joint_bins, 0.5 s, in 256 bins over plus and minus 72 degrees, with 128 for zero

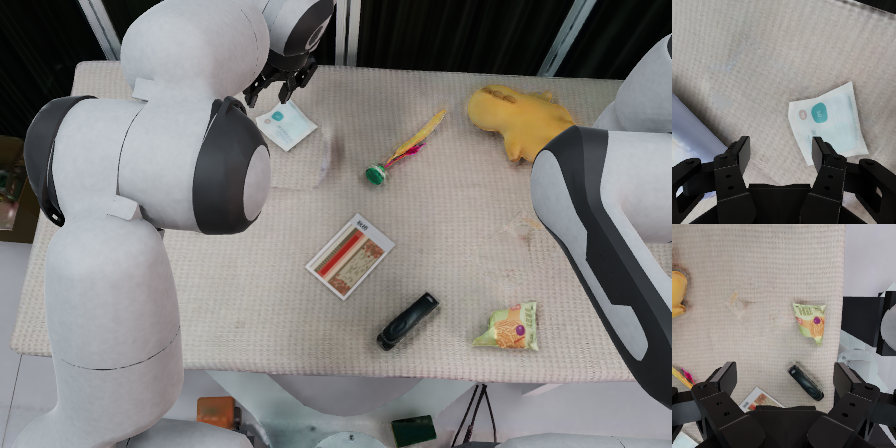R joints -1 -40 1 -154 0 112 44, 328 -253 313, -2 -1 -100, -100 -1 2, 85. L joints -3 37 -10 -94 24 115 -96, 631 184 108, -15 31 -94, 41 -85 -35, 55. Camera -8 52 1058, 39 0 -92, 4 -100 2

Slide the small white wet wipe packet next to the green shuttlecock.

128 128 128 128 128 128 128 255 126 137 131 128 130 137 125 165
